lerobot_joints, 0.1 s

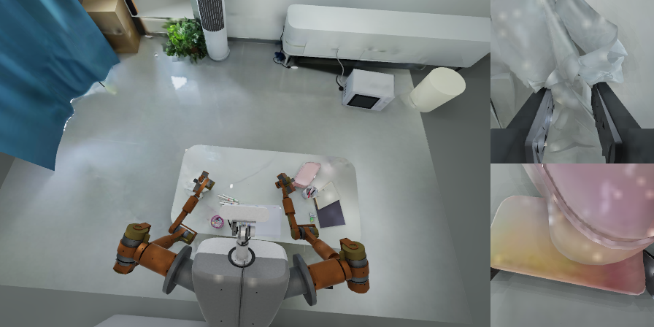R joints 166 -95 -75 -45 -48 63 82, 519 -331 17, 31 -47 -83, -84 -54 -1, 75. L joints 22 96 -86 -63 20 85 -96, 444 359 42, 9 24 -97, 94 -34 0, 19. Camera 77 -2 1591, 34 2 -94, 8 -100 1
{"right_j1.pos": 165.8, "right_j2.pos": -94.7, "right_j3.pos": -75.2, "right_j4.pos": -45.0, "right_j5.pos": -47.9, "right_j6.pos": 62.6, "right_j7.pos": 82.2, "right_grip.pos": 89, "left_j1.pos": 22.1, "left_j2.pos": 96.4, "left_j3.pos": -85.5, "left_j4.pos": -62.9, "left_j5.pos": 19.5, "left_j6.pos": 85.4, "left_j7.pos": -95.9, "left_grip.pos": 23}

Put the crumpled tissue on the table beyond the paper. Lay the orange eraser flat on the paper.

{"right_j1.pos": 165.8, "right_j2.pos": -95.7, "right_j3.pos": -74.9, "right_j4.pos": -44.9, "right_j5.pos": -49.0, "right_j6.pos": 62.9, "right_j7.pos": 82.8, "right_grip.pos": 73, "left_j1.pos": 22.3, "left_j2.pos": 96.5, "left_j3.pos": -85.1, "left_j4.pos": -67.5, "left_j5.pos": 19.4, "left_j6.pos": 89.6, "left_j7.pos": -94.7, "left_grip.pos": 0}
